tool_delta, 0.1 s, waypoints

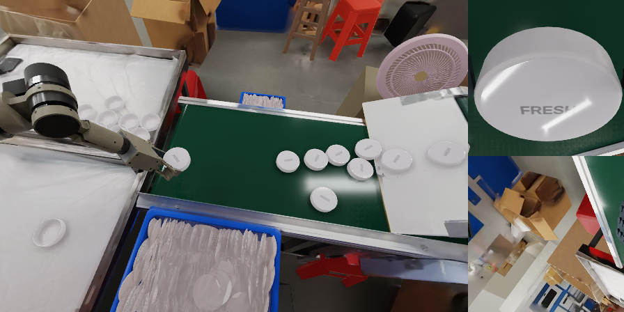R 568 375 269, -32 53 79, -54 58 -61, 75. L -190 536 278, 27 93 25, -67 0 74, 74. Base. Head 0 60. Camera 637, 0 87 50, 100 0 0

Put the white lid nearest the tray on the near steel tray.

R500500500500500500500 L546533432505501511482 B500500500 E500499
